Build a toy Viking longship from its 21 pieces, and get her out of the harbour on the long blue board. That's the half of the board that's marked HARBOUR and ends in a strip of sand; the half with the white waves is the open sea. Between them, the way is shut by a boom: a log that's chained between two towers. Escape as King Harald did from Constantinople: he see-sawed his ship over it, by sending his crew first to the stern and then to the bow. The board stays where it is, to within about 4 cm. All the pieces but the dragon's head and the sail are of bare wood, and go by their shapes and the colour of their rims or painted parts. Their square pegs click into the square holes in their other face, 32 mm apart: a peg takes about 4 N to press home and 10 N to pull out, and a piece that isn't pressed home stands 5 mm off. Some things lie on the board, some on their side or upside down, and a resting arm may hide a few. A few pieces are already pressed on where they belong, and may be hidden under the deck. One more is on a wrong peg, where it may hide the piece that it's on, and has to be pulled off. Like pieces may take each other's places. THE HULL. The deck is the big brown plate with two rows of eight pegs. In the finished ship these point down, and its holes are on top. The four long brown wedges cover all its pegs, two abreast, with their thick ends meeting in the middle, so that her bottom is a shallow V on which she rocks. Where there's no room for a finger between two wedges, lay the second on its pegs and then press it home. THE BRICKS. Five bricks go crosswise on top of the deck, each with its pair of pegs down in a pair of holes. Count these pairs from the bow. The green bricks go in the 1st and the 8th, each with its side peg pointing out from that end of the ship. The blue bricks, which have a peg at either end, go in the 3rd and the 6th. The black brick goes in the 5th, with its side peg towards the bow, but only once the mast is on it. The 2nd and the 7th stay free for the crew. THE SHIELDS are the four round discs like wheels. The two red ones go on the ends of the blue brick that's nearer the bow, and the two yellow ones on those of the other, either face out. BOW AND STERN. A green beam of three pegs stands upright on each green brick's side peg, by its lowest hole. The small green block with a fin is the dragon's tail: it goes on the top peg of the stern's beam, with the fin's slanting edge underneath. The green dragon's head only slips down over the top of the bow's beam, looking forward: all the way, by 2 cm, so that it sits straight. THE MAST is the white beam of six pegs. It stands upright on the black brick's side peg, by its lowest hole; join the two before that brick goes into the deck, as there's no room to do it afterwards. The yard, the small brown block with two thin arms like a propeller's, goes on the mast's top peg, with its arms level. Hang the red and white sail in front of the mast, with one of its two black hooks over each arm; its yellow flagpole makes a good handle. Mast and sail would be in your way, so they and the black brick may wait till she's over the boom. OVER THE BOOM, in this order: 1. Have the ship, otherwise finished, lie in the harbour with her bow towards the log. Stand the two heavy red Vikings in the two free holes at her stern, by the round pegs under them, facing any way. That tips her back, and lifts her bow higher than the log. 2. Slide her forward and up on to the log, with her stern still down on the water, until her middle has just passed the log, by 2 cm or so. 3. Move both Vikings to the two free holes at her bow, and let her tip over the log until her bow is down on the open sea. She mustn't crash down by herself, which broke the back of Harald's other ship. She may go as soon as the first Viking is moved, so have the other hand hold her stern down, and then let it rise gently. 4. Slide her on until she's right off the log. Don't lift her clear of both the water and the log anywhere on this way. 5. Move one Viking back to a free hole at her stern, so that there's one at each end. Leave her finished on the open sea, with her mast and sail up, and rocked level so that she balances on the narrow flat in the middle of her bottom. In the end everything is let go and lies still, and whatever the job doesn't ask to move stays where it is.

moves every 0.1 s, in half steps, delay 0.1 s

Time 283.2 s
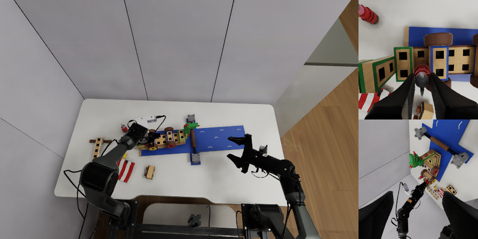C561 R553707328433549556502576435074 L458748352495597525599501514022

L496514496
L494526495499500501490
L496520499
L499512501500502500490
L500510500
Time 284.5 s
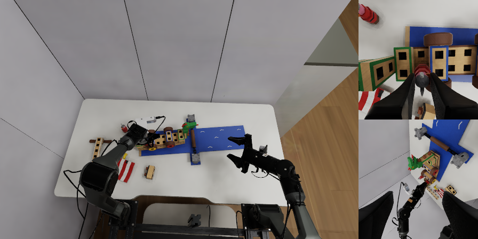C561 R553707328433549556502576435074 L458749352495597525599501513022

L501506501
L503506500
L503492500
L501480499
L501482499
L501484499
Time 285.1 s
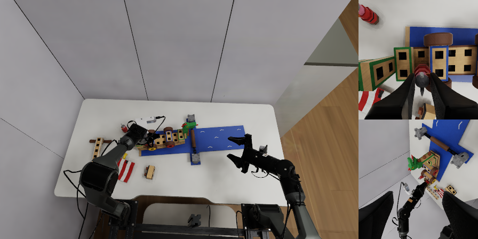C561 R553707328433549556502576435074 L457749352495597525599501513022

L500486500
L500486500
L499492499
L497498497
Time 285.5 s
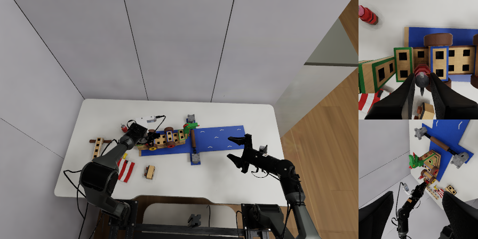C561 R553707328433549556502576435074 L458749353496597525599501513022

L494500498
L491502498
L494502500
L497502503
L501504501
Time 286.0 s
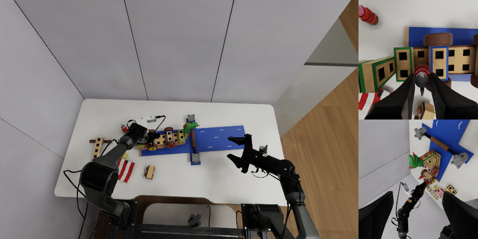C561 R553707328433549556502576435074 L458749353496597525599501513022

L504504498
L501504496
L498506493
L497516492499500501490
L495526490497500503490
L497518497499500501490
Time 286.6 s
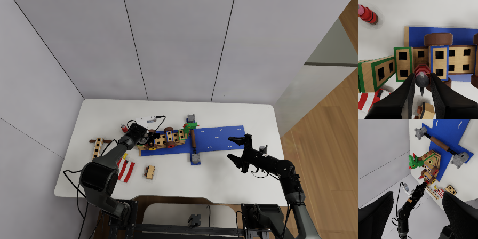C561 R553707328433549556502576435074 L458749352496597525599501513022

L499508501501500501490
L501508501
L501508501
L500508500
